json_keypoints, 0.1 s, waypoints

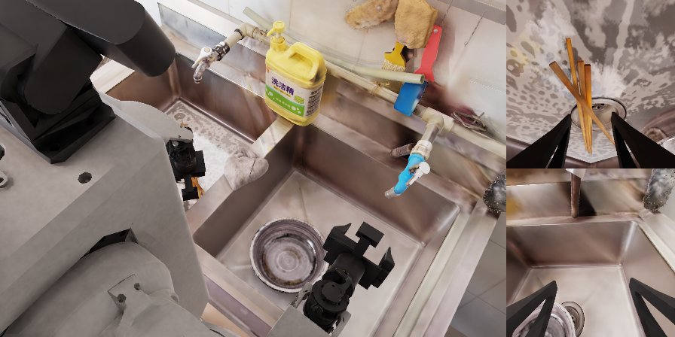R 446 -249 255, 94 0 -35, -1 -100 -2, 89. L 426 273 52, 11 15 -98, -75 66 2, 48. Camera 17 -264 1041, 45 33 -83, 60 -80 0
{"right": {"points": [334.1, -248.5, 297.3, 446.8, -193.9, 256.1, 446.1, -303.2, 254.1]}, "left": {"points": [412.1, 254.9, 169.9, 400.1, 296.0, 52.7, 451.2, 250.7, 51.6]}}

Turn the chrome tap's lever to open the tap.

{"right": {"points": [334.1, -248.5, 297.3, 446.8, -194.1, 256.1, 446.1, -303.0, 254.1]}, "left": {"points": [406.9, 281.8, 278.1, 398.6, 314.2, 157.9, 453.7, 273.1, 162.7]}}
